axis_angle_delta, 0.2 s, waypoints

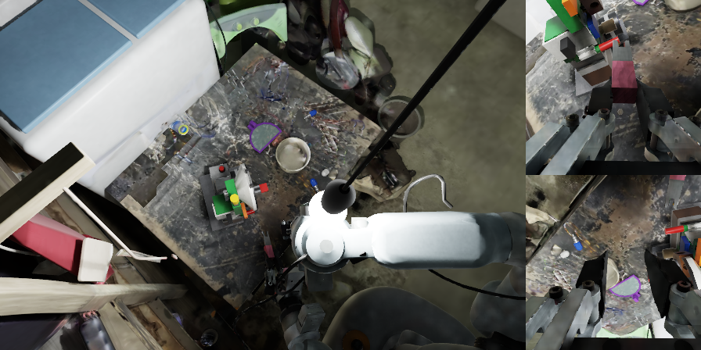R 492 -149 309, 17 -20 -96, 79 61 1, 29. L 514 -66 186, 68 -52 -53, -73 -56 -39, 18. Camera 483 17 1099, 17 -28 -94, -85 -53 0

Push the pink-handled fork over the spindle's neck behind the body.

right position: 0.0 0.0 0.0; rotation: -0.69 0.03 -0.72 0.1; gripper: 2.9
left position: 2.6 1.3 2.3; rotation: 0.69 -0.73 -0.05 9.5; gripper: 0.0
